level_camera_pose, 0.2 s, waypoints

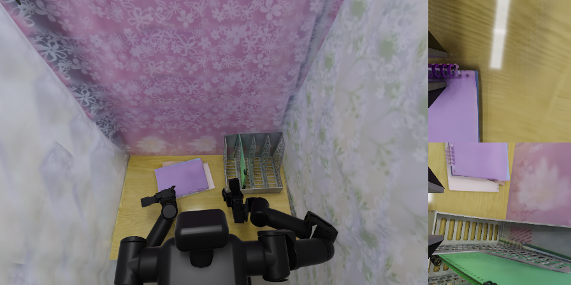R 79 1156 447, -12 67 73, 99 0 17, 50. L -271 1313 451, -11 97 24, -28 -26 92, 29. Camera 1349, 0 84 54, 100 0 0
R520789362488567573599500517050 L432828363489597524472474592029

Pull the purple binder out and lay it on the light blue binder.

L433823362488595527472470591030
